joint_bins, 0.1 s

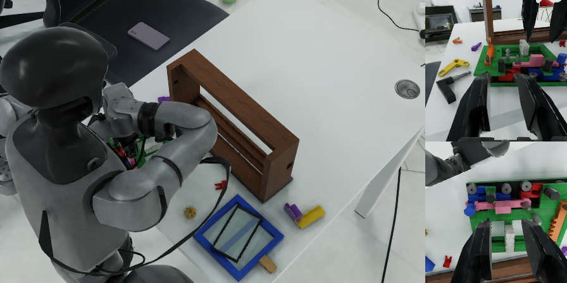R joints -93 -3 87 -13 -4 48 74, 152 83 81, 0 1 -100, 35 94 1, 31. L joints 24 57 -56 16 13 -73 65, 93 166 62, 96 -29 -6, -29 -96 -5, 28. Camera -168 -475 1054, 40 38 -84, 69 -72 0

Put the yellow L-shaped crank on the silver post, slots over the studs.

128 128 128 128 128 128 128 99 132 151 125 111 117 135 123 91
